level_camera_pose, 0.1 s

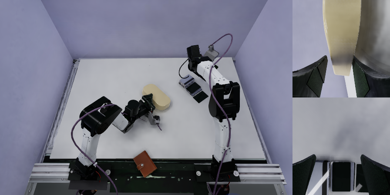R 324 783 668, 62 62 49, 62 -1 -78, 86. L 7 839 522, 73 25 63, -19 97 -16, 46. Camera 885, -2 84 53, 100 2 0
R581696417562562549562499422086 L502710381573525563481597484046

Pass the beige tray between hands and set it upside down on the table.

R581695417561562549563500422086 L502710380569540560470592474053
